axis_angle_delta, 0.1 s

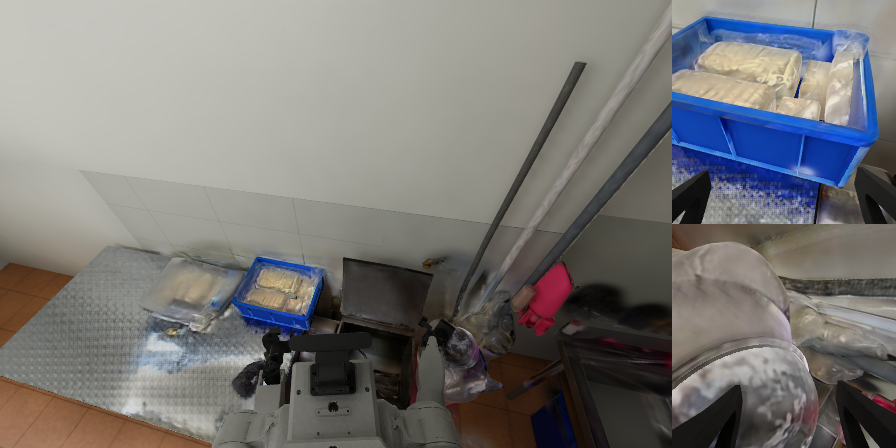R 429 -497 176, 48 -56 -67, 48 -48 74, 59. L 451 238 206, 94 -2 -34, -2 -100 1, 89. Camera -94 -22 1424, 70 0 -71, -4 -100 -3

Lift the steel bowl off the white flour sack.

right position: -0.8 0.1 -0.2; rotation: -0.62 0.41 -0.67 1.4; gripper: 6.0
left position: 0.1 0.0 0.2; gripper: 8.9
